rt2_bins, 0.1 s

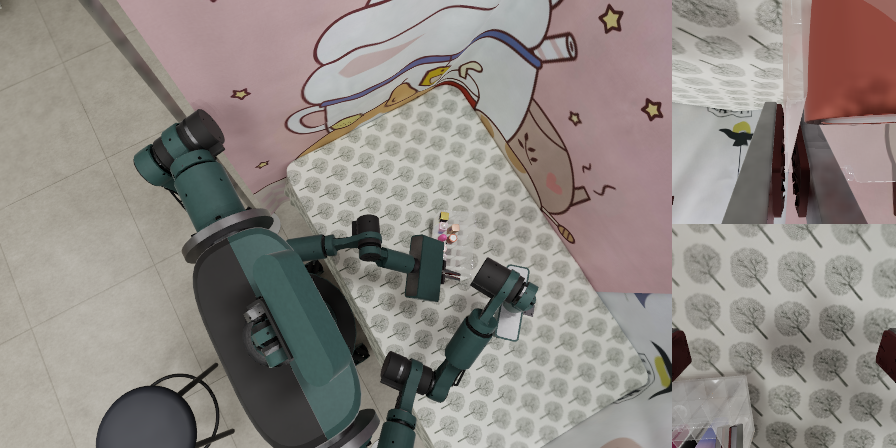R 458 -191 163, 18 -15 -97, -68 -73 -1, 86. L 418 -80 93, 67 -52 -54, 61 80 -1, 2. Camera 102 -17 1160, 10 19 -98, 88 -48 0

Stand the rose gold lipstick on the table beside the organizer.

0 129 150 126 129 131 126 0 121 111 127 129 129 121 255
